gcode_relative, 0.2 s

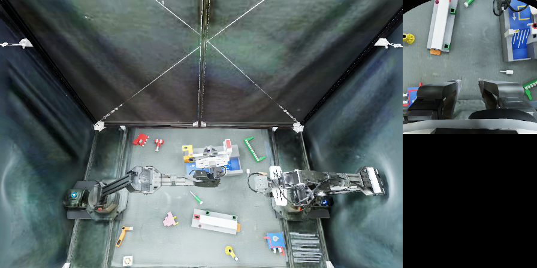R -2 -271 253, 1 29 -96, 100 0 1, 24. L 237 -44 148, 88 9 -47, 11 -99 1, 11. Camera -204 28 1219, 43 -3 -90, -1 -100 3

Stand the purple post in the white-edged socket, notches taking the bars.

T1 G91 G1 X0.0 Y0.0 Z0.0 A0.0 B0.0 C0.0 S24.3
T2 G91 G1 X0.0 Y0.0 Z0.0 A0.0 B0.0 C0.0 S0.0
